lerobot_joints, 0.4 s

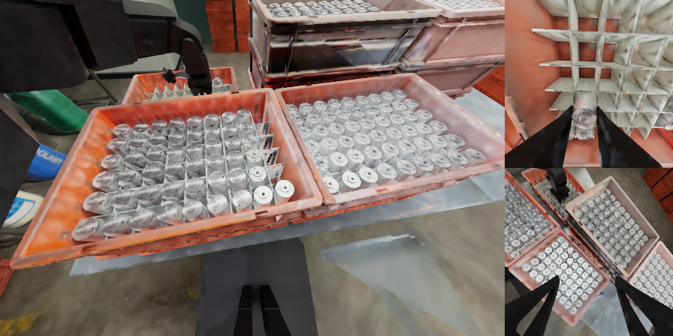R joints -134 55 96 -89 -113 20 86, 532 -253 527, 45 33 -83, 81 -55 22, 84. L joints 91 -20 -113 42 -96 58 65, 699 196 112, -1 4 -100, 98 17 0, 34. Torso joints 80. Base. Camera 218 25 444, 50 0 -87, 0 -100 0
{"right_j1.pos": -134.0, "right_j2.pos": 55.5, "right_j3.pos": 95.5, "right_j4.pos": -89.5, "right_j5.pos": -113.3, "right_j6.pos": 19.9, "right_j7.pos": 86.2, "right_grip.pos": 84, "left_j1.pos": 90.6, "left_j2.pos": -19.9, "left_j3.pos": -112.6, "left_j4.pos": 41.5, "left_j5.pos": -96.2, "left_j6.pos": 57.7, "left_j7.pos": 64.6, "left_grip.pos": 34, "t1.pos": 80.0, "forward.pos": 0.0, "left.pos": 0.0, "turn_left.pos": 0.0}

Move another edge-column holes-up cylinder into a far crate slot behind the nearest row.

{"right_j1.pos": -134.0, "right_j2.pos": 55.5, "right_j3.pos": 95.5, "right_j4.pos": -89.5, "right_j5.pos": -113.3, "right_j6.pos": 19.9, "right_j7.pos": 86.2, "right_grip.pos": 84, "left_j1.pos": 89.7, "left_j2.pos": -19.6, "left_j3.pos": -112.6, "left_j4.pos": 41.0, "left_j5.pos": -97.5, "left_j6.pos": 57.5, "left_j7.pos": 63.3, "left_grip.pos": 18, "t1.pos": 80.0, "forward.pos": -0.2, "left.pos": -0.1, "turn_left.pos": 0.0}
